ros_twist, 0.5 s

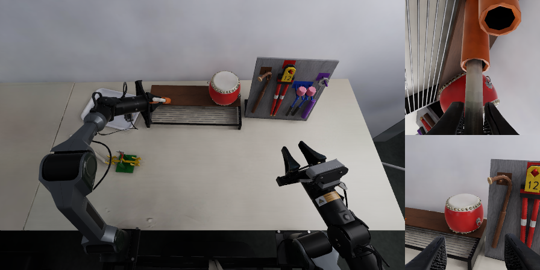R 230 -232 314, 94 30 -14, 31 -95 0, 44. L 498 199 167, 57 -58 -58, 80 23 55, 13. Camera 0 0 850, 45 3 -89, 2 -100 -2

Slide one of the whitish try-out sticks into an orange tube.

right_twist: {linear: {x: 0.000, y: 0.000, z: 0.000}, angular: {x: 0.00, y: 0.00, z: 0.00}}
right_gripper: {position: 0.044}
left_twist: {linear: {x: -0.002, y: -0.002, z: -0.001}, angular: {x: 0.00, y: 0.01, z: -0.02}}
left_gripper: {position: 0.026}
